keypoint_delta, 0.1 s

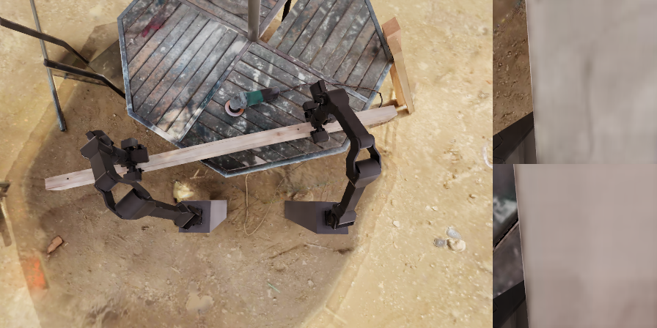R 290 808 319, 1 100 -5, 21 -5 -98, 44. L -475 808 151, 3 100 -3, 23 -4 -97, 46. Camera 866, 0 98 19, 100 1 0

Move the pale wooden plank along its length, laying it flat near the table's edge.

R488495499504497462485502548 L489496501481502544501498456
